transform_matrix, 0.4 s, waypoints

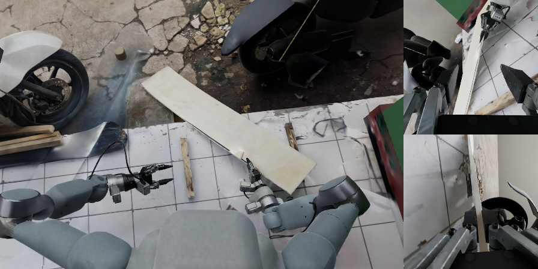R 418 -180 95, 89 30 -34, 34 6 94, 7. L 327 145 219, 28 -93 -23, -69 -2 -73, 60. Camera 59 6 1502, 32 1 -95, 2 -100 -1
right matrix: -0.300 0.342 0.891 0.418 0.953 0.056 0.299 -0.180 0.053 0.938 -0.342 0.095; gripper: 0.007
left matrix: -0.673 -0.686 0.276 0.327 -0.362 -0.021 -0.932 0.145 0.645 -0.727 -0.234 0.219; gripper: 0.060

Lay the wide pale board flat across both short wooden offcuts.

right matrix: -0.367 0.340 0.866 0.406 0.927 0.055 0.371 -0.222 0.078 0.939 -0.335 0.114; gripper: 0.000
left matrix: -0.674 -0.685 0.276 0.328 -0.360 -0.021 -0.933 0.143 0.645 -0.728 -0.233 0.219
